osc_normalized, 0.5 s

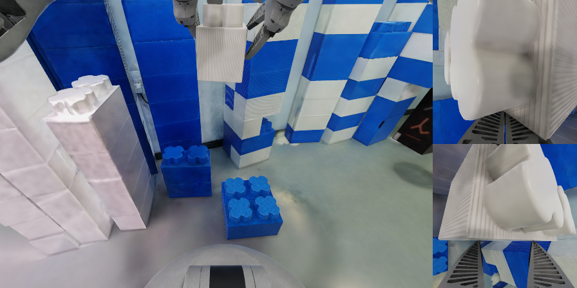R 722 -83 957, 69 34 -64, 70 -8 71, 100. L 737 88 973, 77 -8 -64, -64 3 -77, 0. Base. Camera 45 26 1052, 78 0 -62, 0 -100 0

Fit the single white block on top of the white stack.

[0.000, 0.000, 0.000, 0.000, 0.000, 0.000, -0.66, 0.000, 0.000, 0.000, 0.000, 0.000, 0.000, 1.00, -0.047, 0.152, 0.032]
